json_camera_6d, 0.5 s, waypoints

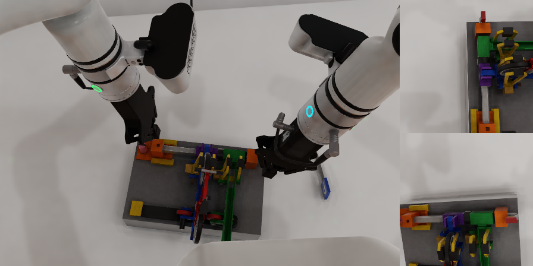R 101 54 644, -29 47 83, 94 28 18, 0. L -71 -1 661, 21 44 87, -13 90 -42, 0. Camera 753, 0 -43 -91
{"right": {"position": [0.101, 0.054, 0.644], "rotation": [0.148, -0.839, 0.523, 0.944, 0.277, 0.177], "gripper": 0.000}, "left": {"position": [-0.071, -0.001, 0.661], "rotation": [0.970, 0.024, -0.241, -0.127, 0.897, -0.423], "gripper": 0.000}}

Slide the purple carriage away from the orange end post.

{"right": {"position": [0.102, 0.020, 0.670], "rotation": [0.126, -0.892, 0.434, 0.991, 0.132, -0.016], "gripper": 0.000}, "left": {"position": [-0.078, -0.001, 0.660], "rotation": [0.972, 0.022, -0.233, -0.122, 0.897, -0.425], "gripper": 0.000}}
